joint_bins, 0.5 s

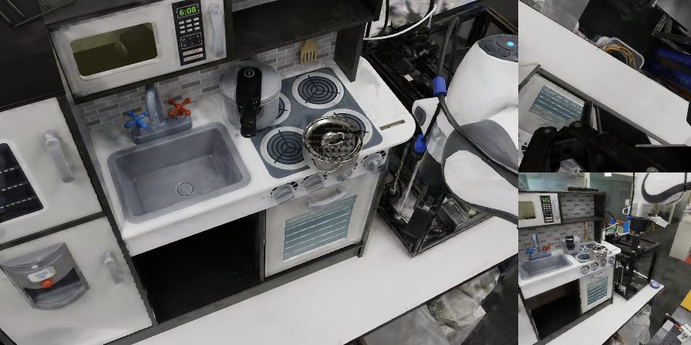R joints 11 -31 -4 -135 5 103 -30, 379 68 642, -3 12 -99, -56 82 11, 88. Camera 58 501 1399, 55 -25 -80, -41 -91 0

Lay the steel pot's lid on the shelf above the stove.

136 148 105 141 146 147 73 255
